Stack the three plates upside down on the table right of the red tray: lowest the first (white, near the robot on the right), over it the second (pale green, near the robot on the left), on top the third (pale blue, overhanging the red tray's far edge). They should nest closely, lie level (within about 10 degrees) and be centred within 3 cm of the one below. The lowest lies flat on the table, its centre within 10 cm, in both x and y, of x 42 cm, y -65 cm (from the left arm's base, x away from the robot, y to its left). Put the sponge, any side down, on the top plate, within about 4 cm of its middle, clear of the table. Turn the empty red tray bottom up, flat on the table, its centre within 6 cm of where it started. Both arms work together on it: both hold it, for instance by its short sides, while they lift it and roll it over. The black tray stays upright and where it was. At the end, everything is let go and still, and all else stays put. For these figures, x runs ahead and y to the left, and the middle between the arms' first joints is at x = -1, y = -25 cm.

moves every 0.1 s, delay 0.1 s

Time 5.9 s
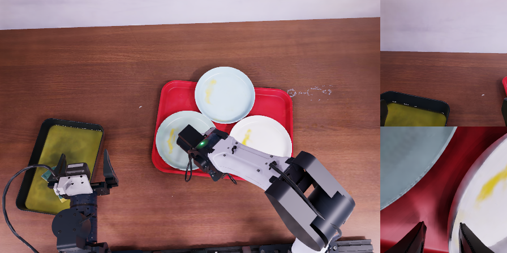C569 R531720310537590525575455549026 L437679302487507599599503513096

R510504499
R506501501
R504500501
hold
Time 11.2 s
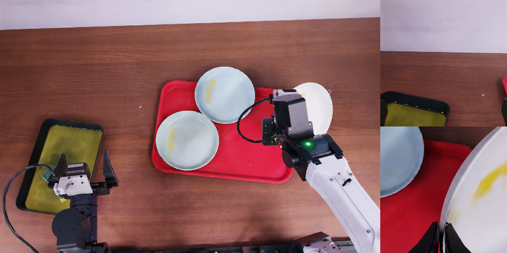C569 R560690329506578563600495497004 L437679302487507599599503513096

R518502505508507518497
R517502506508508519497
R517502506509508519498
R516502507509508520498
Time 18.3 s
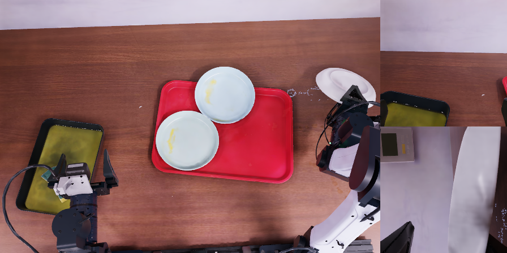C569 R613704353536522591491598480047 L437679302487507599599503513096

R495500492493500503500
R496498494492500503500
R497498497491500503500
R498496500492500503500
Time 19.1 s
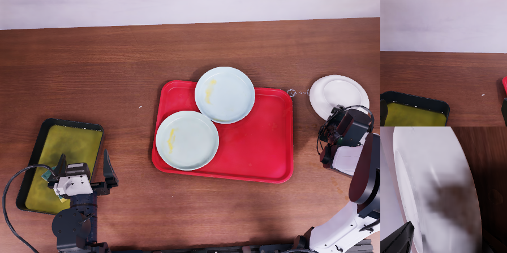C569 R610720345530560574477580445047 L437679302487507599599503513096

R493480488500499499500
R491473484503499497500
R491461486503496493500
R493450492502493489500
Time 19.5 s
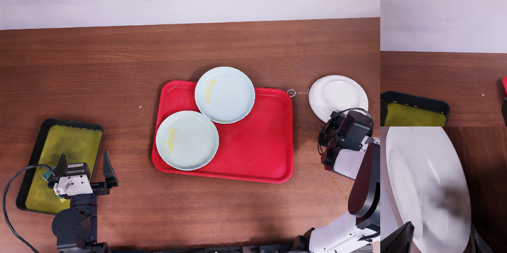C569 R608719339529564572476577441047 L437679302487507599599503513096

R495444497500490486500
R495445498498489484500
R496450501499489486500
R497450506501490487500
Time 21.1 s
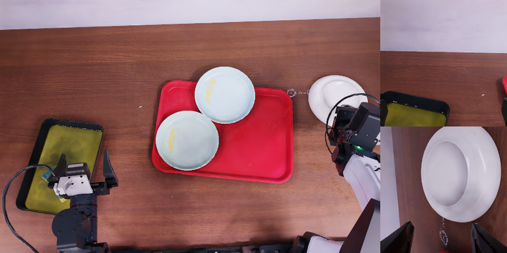C569 R606700336529564571498575433047 L437679302487507599599503513096

hold
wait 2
R493502503499497501500
R473507508495488500500
R445514512489475500500
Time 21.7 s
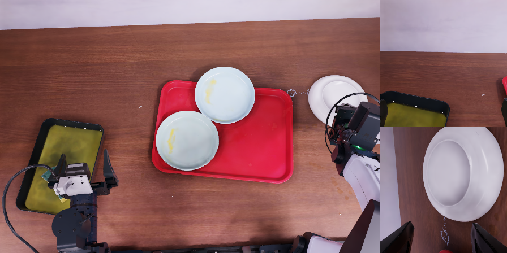C569 R603700338527564571500574433047 L437679302487507599599503513096

R415522512483461500500
R393527506480449500500
R377531494478441500500
R371529477479436500500
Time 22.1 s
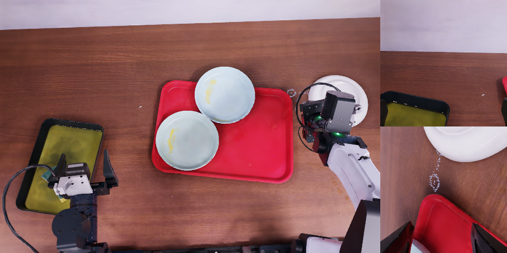C569 R572705339497579561535558427047 L437679302487507599599503513096

R375524462480435501500
R388518451482438502500
R407514447485445503500
R429511451488456504500
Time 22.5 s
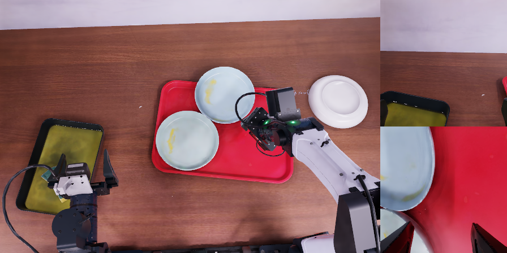C569 R532710323465590526580543459047 L437679302487507599599503513096

R454509464491470504500
R476508479493483503500
R490508489494492503500
R495508492495496502500
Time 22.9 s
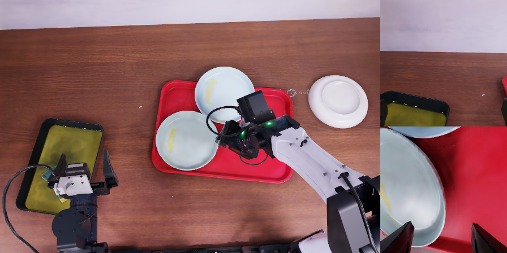C569 R524710318460590517586543473047 L437679302487507599599503513096

R496509492495498502500
R497509493494498502500
R497509493494499502500
R498508494495499502500
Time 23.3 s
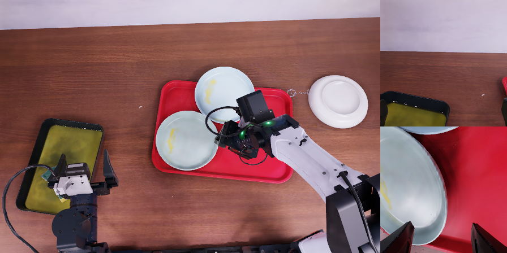C569 R524711317459590514586543473047 L437679302487507599599503513096

R499504496
R500502498
R501502498
R502502499
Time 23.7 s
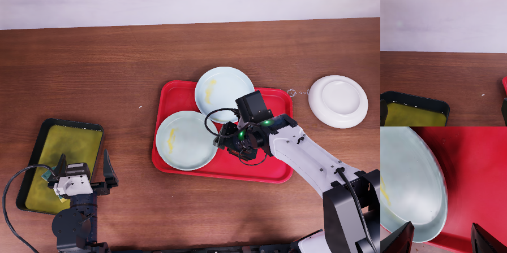C569 R523711316457590512585545473047 L437679302487507599599503513096

R502502499
R502502499
R502502499
R502502499
R501502499
R501502499
R501502499
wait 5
R498509502500500500476
R495516505501500500476
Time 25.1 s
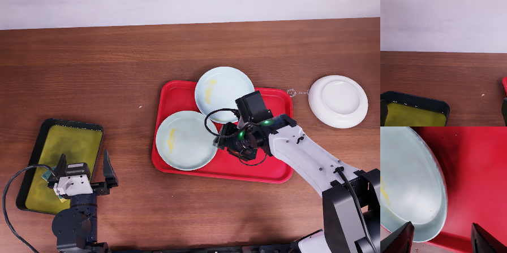C569 R523712316457590512585544473036 L437679302487507599599503513096

R495517505501500500488
R495515503
R494511503
R493510502
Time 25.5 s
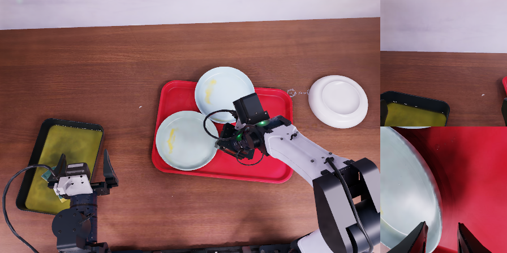C569 R522717318457589512585545474024 L437679302487507599599503513096

R493509501
R493509501
R495506501
R495506500
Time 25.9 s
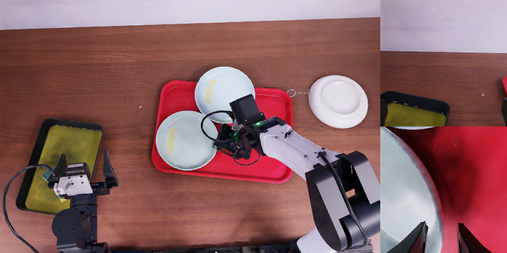C569 R520720319457589512586545474024 L437679302487507599599503513096

R495507501
R495506501
R497505500
R497502500
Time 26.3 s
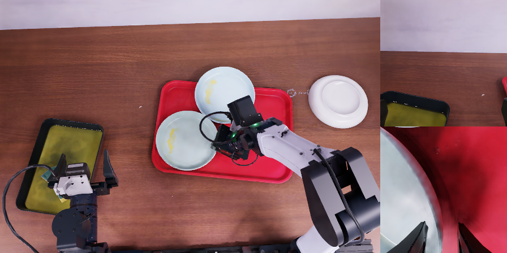C569 R519722319456589511586545474024 L437679302487507599599503513096

R498501500
R498501500
R498500501
R498500501
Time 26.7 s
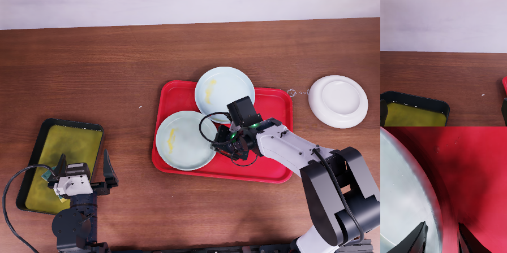C569 R519722319456589512585545474024 L437679302487507599599503513096

hold
hold
hold
hold
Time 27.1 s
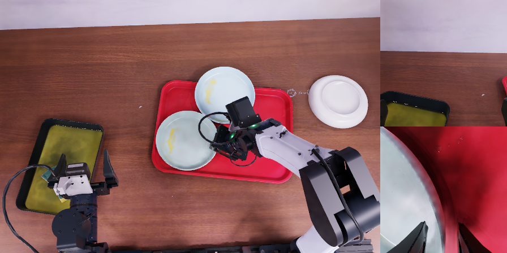C569 R519722319457589512585545473024 L437679302487507599599503513096

R500500500501500500477
R500500500500500500477
R500500499500500500494
hold
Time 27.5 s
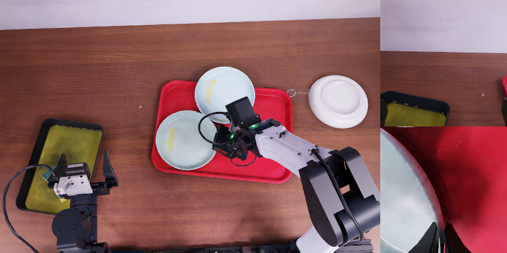C569 R519722319457589513585545474004 L437679302487507599599503513096

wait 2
R500493499
R500487500
R504475501501499498497
R508463505504498495497
R515456513509496491497
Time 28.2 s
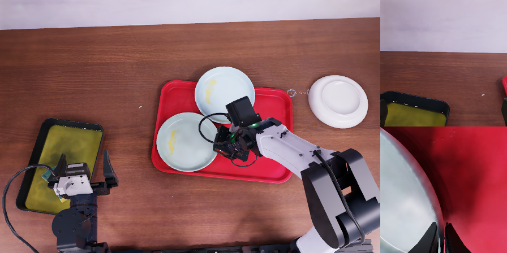C569 R521720315461592507587540471004 L437679302487507599599503513096

R520453522515492488497
R524451529518490486497
R528451530519489484497
R531454529519489483497
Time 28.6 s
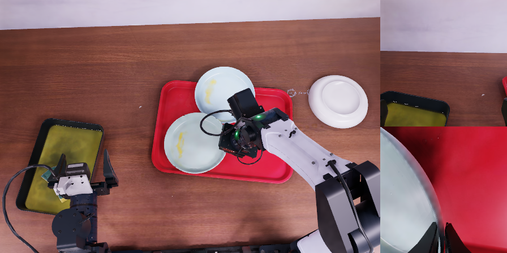C569 R527711317475596510594527480004 L437679302487507599599503513096

R533455528519489482497
R528460525517491485497
R523464523515493488497
R515470519512495493497
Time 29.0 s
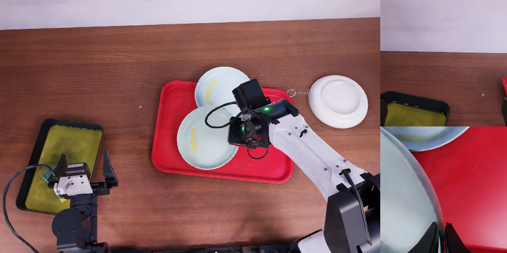C569 R535704321489598518599512492004 L437679302487507599599503513096

R509475515510497496497
R505477513509498499497
R503477512508499500497
R502477512507499501497
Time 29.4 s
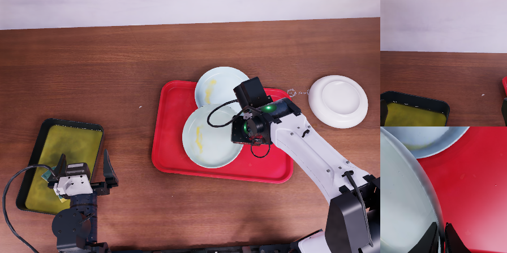C569 R537703323493598520599508494004 L437679302487507599599503513096

R502478511507499501497
R501481510507499502497
R501488506504500501497
R501495503
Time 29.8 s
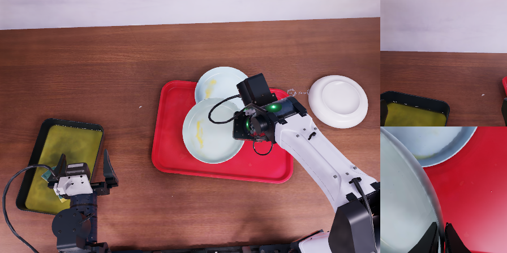C569 R538698325491596526599510496004 L437679302487507599599503513096

R500500502
hold
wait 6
R506496502501499496497
R512491503503497493497
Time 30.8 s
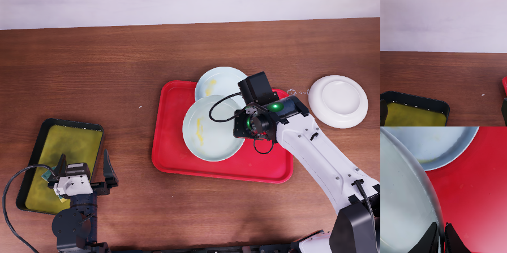C569 R538697325492596526599510496004 L437679302487507599599503513096

R521482507506495487497
R528475509508493483497
R532471511511491480497
R535469512513490479497
